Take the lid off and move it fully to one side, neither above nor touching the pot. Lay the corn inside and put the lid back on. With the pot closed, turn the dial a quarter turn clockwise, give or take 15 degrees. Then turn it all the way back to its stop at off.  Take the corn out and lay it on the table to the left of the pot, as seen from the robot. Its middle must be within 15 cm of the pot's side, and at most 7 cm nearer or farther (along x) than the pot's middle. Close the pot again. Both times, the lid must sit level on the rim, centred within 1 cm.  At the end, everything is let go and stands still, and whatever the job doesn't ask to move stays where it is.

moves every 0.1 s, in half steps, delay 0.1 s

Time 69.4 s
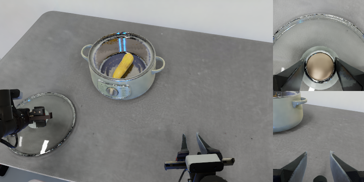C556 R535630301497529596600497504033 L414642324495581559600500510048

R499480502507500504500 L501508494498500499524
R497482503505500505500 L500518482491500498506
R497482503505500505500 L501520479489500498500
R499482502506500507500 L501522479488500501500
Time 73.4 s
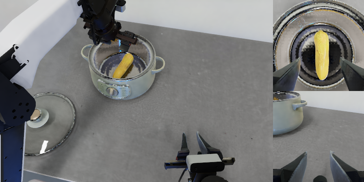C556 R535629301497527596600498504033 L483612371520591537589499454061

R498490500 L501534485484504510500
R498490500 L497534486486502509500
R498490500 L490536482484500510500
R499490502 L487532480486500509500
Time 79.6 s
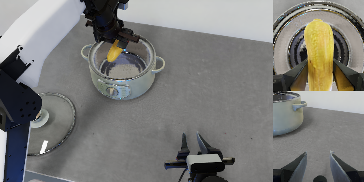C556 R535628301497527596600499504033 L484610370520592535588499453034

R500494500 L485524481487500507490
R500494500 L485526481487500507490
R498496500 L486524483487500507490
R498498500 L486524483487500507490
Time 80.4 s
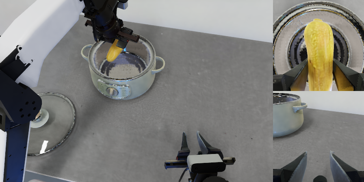C556 R535627302497526597600499504033 L484609369520592535588499452034

L487526480487500507490
L487526480487500507490
L489520486489500507490
L489518488491500506490
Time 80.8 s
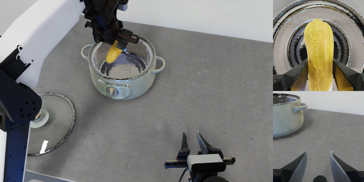C556 R535627302497526597600500504033 L484610368519592533588499452034

L491518490491500506490
L491520490493500506490
L491520490493500506490
L491518490493500506490
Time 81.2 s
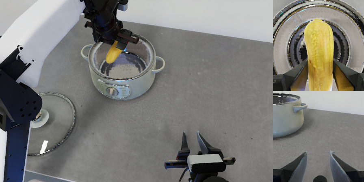C556 R535627301497526597600500504033 L484611368519593533588499452034

L491512490493500504490
L491512490493500504490
L491512490493500504490
L491514490493500506490
L491514490493500506490
L492512494495500503490
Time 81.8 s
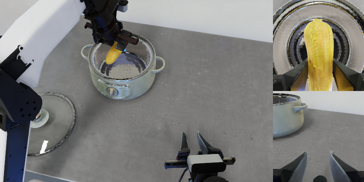C556 R535627301497526597600500504033 L483611368518593532588499453034

L495512495
L495512495
L495512495
L495512495
L495512495
L495512495
L495512495
L495510495
L497508497
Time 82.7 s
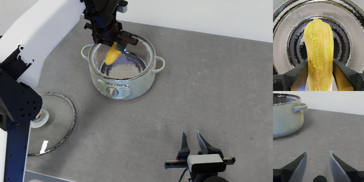C556 R535627302497526597600500504033 L483611368518593531588499453034

L497506497
L497506497
L497506497
L497506497
L497506497
L498506499
L500506498
L500504498
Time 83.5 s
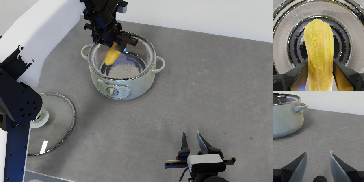C556 R535627302496525597600500504033 L482612367517594530588499453034

hold
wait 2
L474498502
L446492504499502502490
L426480509
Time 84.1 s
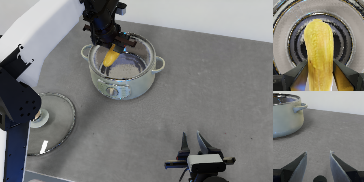C556 R535627302496525597600500504033 L480613367516594529588499452034

L424474507500502500490
L429478502
L454486498
L455482500500506500490
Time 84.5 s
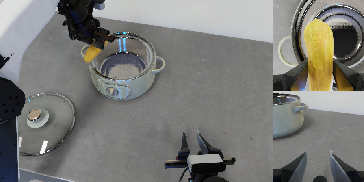C556 R535627302496525597600500504033 L465610369515595528588500453034

L445480501500506500490
L427476505
L449478504
L455486502500506498490
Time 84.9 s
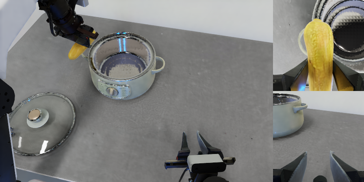C556 R535627302496525597600500504033 L453609370514595527588500452034

L447490502500506498490
L428494507498504500490
L452496505
L466518504498506499490
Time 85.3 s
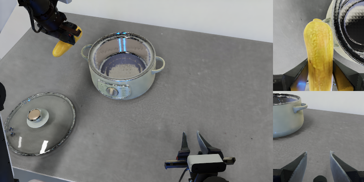C556 R535627302496525597600500504033 L442607371514596526587500451034

L464538506498506499490
L449548512498506500490
L468522512
L486532511
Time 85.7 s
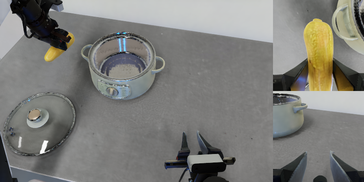C556 R535627302496525597600500504033 L433615372514596522586499449034

L493556512500504498490
L487568513
L489542513
L493546512502504500490
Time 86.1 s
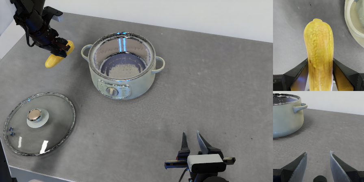C556 R535627302496525597600500504033 L430625373514597521585499448034

L493556514
L491572512498504500490
L494546512
L498544509
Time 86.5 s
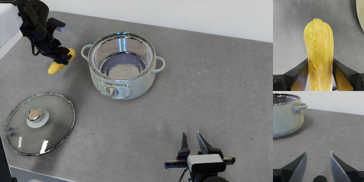C556 R535627302496525597600500504033 L428636375513597519584499446034

L499556506
L499556504
L499544506
L499536506
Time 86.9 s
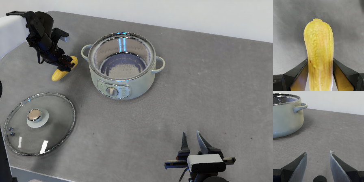C556 R535627302496525597600500504033 L428646375513597519584499446034

L501536504
L500532502
L501516504501500498526
L503508503501500498526
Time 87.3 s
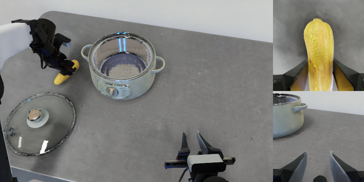C556 R535627302496525597600500504033 L428651375514597520584499446036

L502506501500500500522
L502502501500502498505
hold
hold
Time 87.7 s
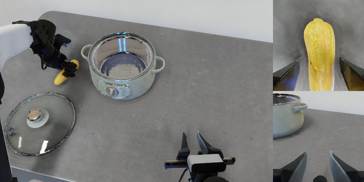C556 R535627302496525597600500504033 L428653375514597520584499446059

hold
L504470501
L502442500
L492414485502496500515
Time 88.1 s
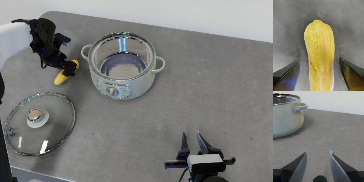C556 R535627302496525597600500504033 L428650376514597519584499445059

L483396471506492499515
L469424454508488498508
L460464442508484498500
L456488436507482496500
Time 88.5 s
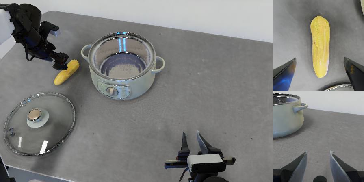C556 R535627302496525597600500504033 L424635369514596523586500449073

L471488462510486498500
L477484462512486497500
L480488449514484497500
L473486436514480497500
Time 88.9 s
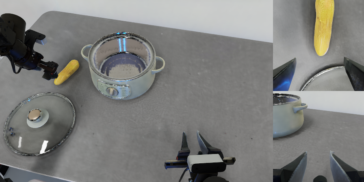C556 R535627302496525597600500504033 L417635359512595528591501458073

L481486461512484497500
L490488457514482497500
L497488443516478496500
L494484432518474496500
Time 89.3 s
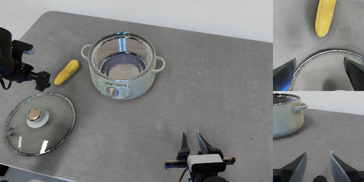C556 R535627302496525597600500504033 L414634348510593535595501468073

L494486458514482499500
L498488457512480499500
L501488444514478499500
L504486429516474498500
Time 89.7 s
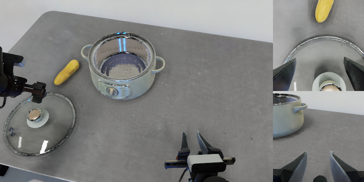C556 R535627302496525597600500504033 L414632336507590543598502481073

L503490458512482499500
L501490461512482499500
L501490452512480499500
L503488450512480499500
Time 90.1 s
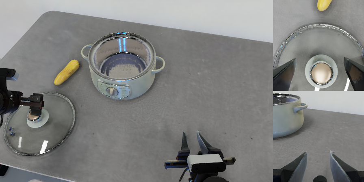C556 R535627302496525597600500504033 L415631326503587550600501492073

L503494458510482498500
L501496467508486498500
L500496473506488499500
L499494478506490501500
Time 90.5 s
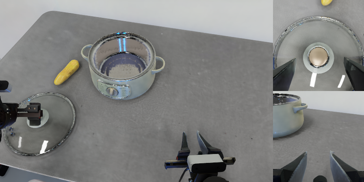C556 R535627302496525597600500504033 L415629318499584554600500502073

L499496480504490501500
L498496484504492501500
L498498484504492499500
L498496484506492501500
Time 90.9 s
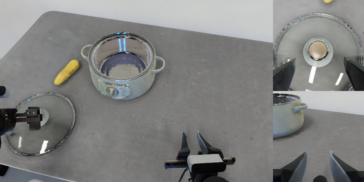C556 R535627302496525597600500504033 L416629315497583556600499506073

L500496484504492501500
L498496490504494501500
L497498495
L498498499
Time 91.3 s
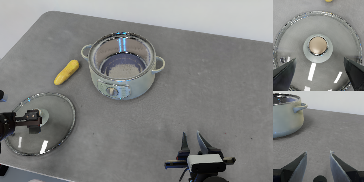C556 R535627302496525597600500504033 L416629313496582557600499509073

hold
hold
hold
L498498499
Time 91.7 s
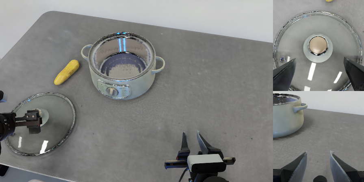C556 R535627302496525597600500504033 L416629312496582557600499509073

L498498500
hold
hold
L497516515
L494534528
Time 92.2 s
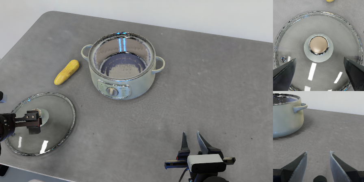C556 R535627302496525597600500504033 L416629313495582557600499510073

L493546541
L493550549
L493538543
L495524532
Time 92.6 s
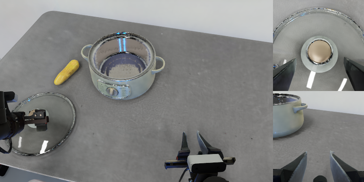C556 R535627302496525597600500504033 L415639318495583556600499510073

L498516525
L499516521
L499508513502500500460
L497500507502500500460
